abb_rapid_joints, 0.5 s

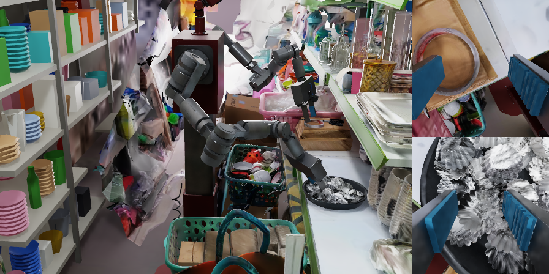R joints 152 -41 5 100 59 -41 -158, 449 -292 44, 45 40 -80, 60 -80 -6, 42. L joints -137 -99 146 -91 -23 112 -39, 447 138 162, 29 -3 -96, -42 -90 -10, 61. Torso joints 360. Base. Camera 249 -1894 792, -12 93 -34, 99 13 0
T_ROB_R: MoveAbsJ [152.1,-40.5,5.0,100.2,59.1,-41.3,-158.3], vmax, fine, tool0;
T_ROB_R: g_MoveTo 42.0;
T_ROB_L: MoveAbsJ [-137.1,-99.0,146.3,-91.1,-23.2,112.5,-38.6], vmax, fine, tool0;
T_ROB_L: g_MoveTo 61.5;
Set_torso [360.0];
Set_base [0.0,0.0,0.0];

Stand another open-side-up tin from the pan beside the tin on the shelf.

T_ROB_R: MoveAbsJ [153.9,-39.6,6.0,102.6,60.8,-44.1,-158.2], vmax, fine, tool0;
T_ROB_R: g_MoveTo 38.5;
T_ROB_L: g_MoveTo 61.7;
